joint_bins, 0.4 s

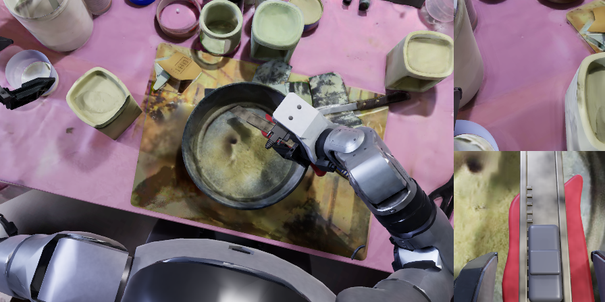R joints -38 -38 31 -30 28 79 31, 239 -44 67, 19 51 -84, 92 -39 -4, 41. L joints 3 60 50 -1 -13 45 -82, 232 338 180, 68 -41 -61, -49 -87 4, 81. Camera 82 14 729, 16 4 -99, 23 -97 0

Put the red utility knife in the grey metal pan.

129 134 140 144 121 115 124 47 128 128 128 128 128 128 128 255
